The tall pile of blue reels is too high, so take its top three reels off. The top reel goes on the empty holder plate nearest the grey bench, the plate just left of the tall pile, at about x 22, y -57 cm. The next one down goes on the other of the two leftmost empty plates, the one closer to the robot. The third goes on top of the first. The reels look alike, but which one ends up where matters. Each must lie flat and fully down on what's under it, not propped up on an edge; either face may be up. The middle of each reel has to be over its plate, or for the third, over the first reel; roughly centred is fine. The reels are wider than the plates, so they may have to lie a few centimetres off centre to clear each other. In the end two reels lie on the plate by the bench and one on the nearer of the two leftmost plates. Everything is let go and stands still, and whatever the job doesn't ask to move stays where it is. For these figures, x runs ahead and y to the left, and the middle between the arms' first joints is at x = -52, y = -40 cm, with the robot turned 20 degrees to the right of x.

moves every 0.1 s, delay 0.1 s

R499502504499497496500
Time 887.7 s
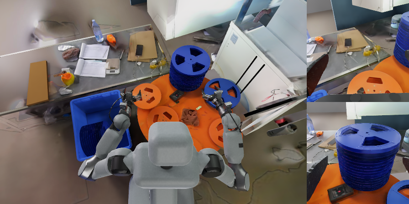C562 R593764426473522594596500528101e620786270 L463770425518528594598495482100e402785284

R499504509498494492500
R499507518496489485493e549453524
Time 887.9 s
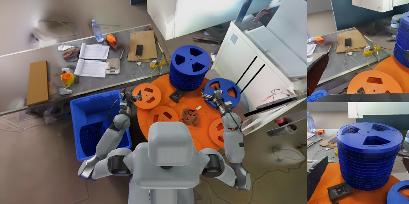C562 R592765428470524592595495532101e625782273 L463770425518528594598495482100e402785284

R498511524494484481493e559434535
R501514527493482477490
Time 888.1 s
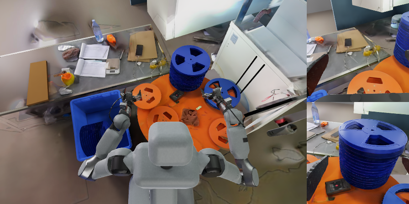C562 R590766432463532587589484544096e635771279 L463770425518528594598495482100e402785284

R502516528493483477494
R502513529493483477492
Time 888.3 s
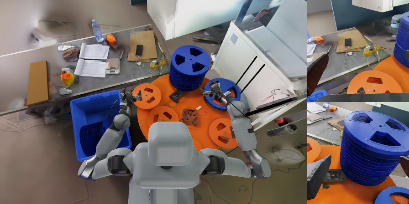C562 R589770437458543580579473556091e643759289 L463770425518528594598495482100e402785284

R502512530493482477494e505468561
R502508532494482477491e493482564
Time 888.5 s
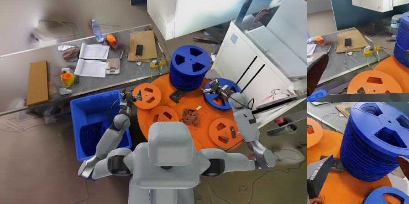C562 R589774441456555571565465568087e645753301 L463770425518528594598495482100e402785284

R502507532494483477493
R498507532494483478491
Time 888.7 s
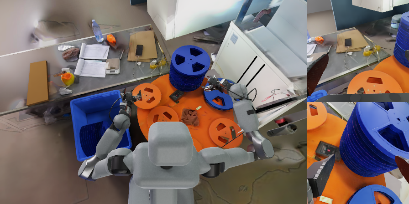C562 R589777447458566562548459577082e643750314 L463770425518528594598495482100e402785284

R499506532494482478494
R499507532494482478492
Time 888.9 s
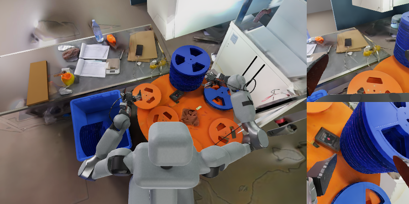C562 R588780452461576553530456585077e638747327 L463770425518528594598495482100e402785284

R499507531494483478494
R499508530494483478491
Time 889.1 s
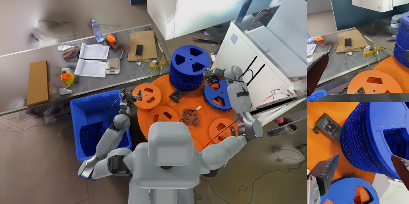C562 R588782458468584544511457590073e631743339 L463770425518528594598495482100e402785284

R500509530493483478494
R501509527493485480492e457462545
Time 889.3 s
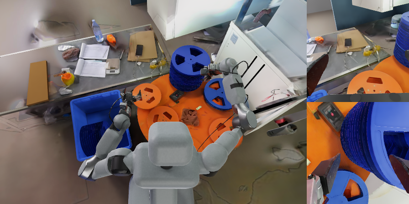C562 R587785463476590536492461592068e623737350 L463770425518528594598495482100e402785284

R501508524494487482495e458463538
R507505517496491486495
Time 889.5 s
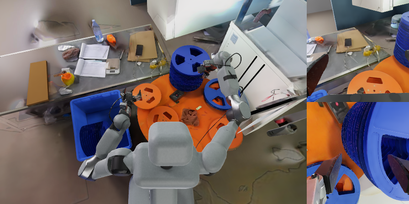C562 R586787468484594530477467591065e615731358 L463770425518528594598495482100e402785284

R505504511497494490500
R506503505498498495500
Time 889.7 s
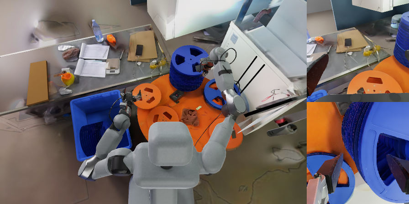C562 R587788470489596528470471591063e609727362 L463770425518528594598495482100e402785284

R502501502
R502500500
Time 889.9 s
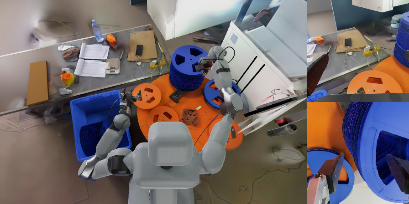C562 R588788470491596527470472591063e607727363 L463770425518528594598495482100e402785284

hold
hold
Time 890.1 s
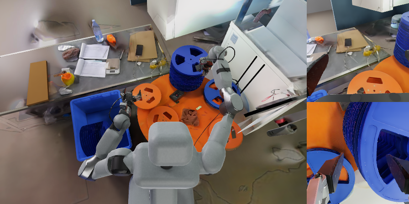C562 R588788470491596527470472591063e607727364 L463770425518528594598495482100e402785284

hold
R501509504
R501519507
R501517504
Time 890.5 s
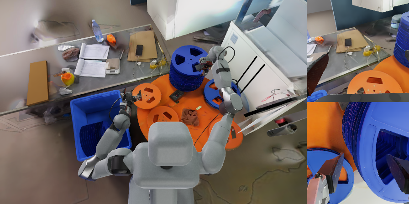C562 R588790472490596527470471591063e606727364 L463770425518528594598495482100e402785284

R502516503
R502515506
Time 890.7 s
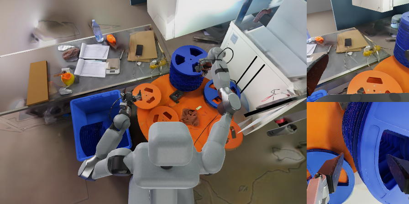C562 R588793472491596527470471591062e604728365 L463770425518528594598495482100e402785284

R501517504e496498502
R502510501500501500460e500497500
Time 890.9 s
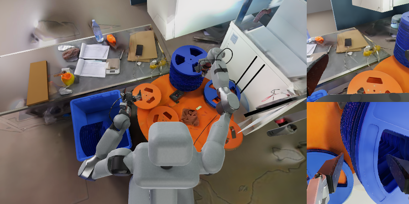C562 R587797473490596527470471591062e603728365 L463770425518528594598495482100e402785284

R506503500500500498460
R503499501501500500460
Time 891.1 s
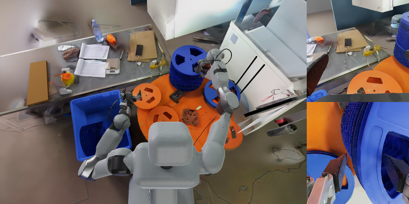C562 R588797474491596527470471591035e603727365 L463770425518528594598495482100e402785284

R502501500500500500465
R502501500500501500465
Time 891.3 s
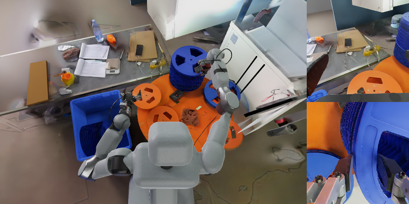C562 R588797474491596527469471591036e603727365 L463770425518528594598495482100e402785284

R502501500500501500465
R501497500
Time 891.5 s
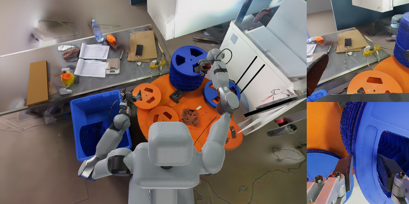C562 R588797474491596527470471591036e603727365 L463770425518528594598495482100e402785284

R501493500
R501486500
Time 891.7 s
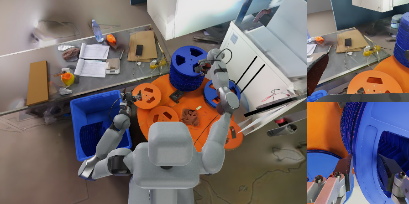C562 R588797473491596527470472591036e603727365 L463770425518528594598495482100e402785284

R500480501
R499484503
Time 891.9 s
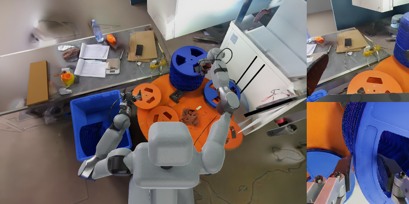C562 R589794473492596526470473591036e603726365 L463770425518528594598495482100e402785284

R498491503
R498497502
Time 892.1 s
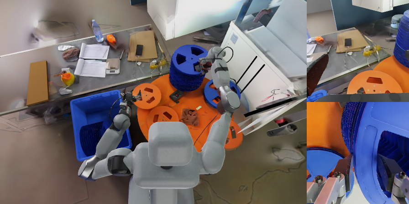C562 R589793473492596527470472591036e603725365 L463770425518528594598495482100e402785284

R498497501
R498497501
R498497501
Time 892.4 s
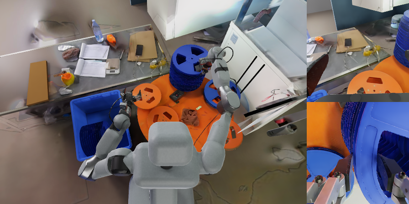C562 R589793473491596527470472591036e604725365 L463770425518528594598495482100e402785284

R499497501
R500498501
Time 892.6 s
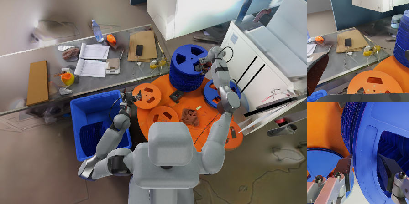C562 R588792473491596527470472591036e604725365 L463770425518528594598495482100e402785284

R500498501
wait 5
R490499496500498500490
R480498492500497500490
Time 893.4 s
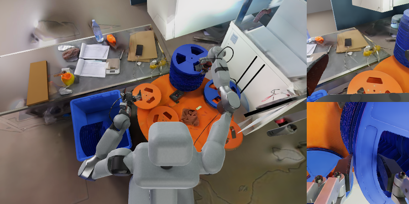C562 R588791473491596527470471591036e604725365 L463770425518528594598495482100e402785284

R459497483500493500490
R444497477499491500490
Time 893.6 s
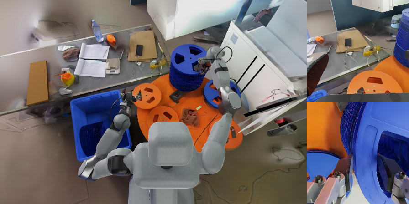C562 R582791471490596527468471590036e606726364 L463770425518528594598495482100e402785284

R434496474500489500490e506497497
R432496473500489500490e502493499
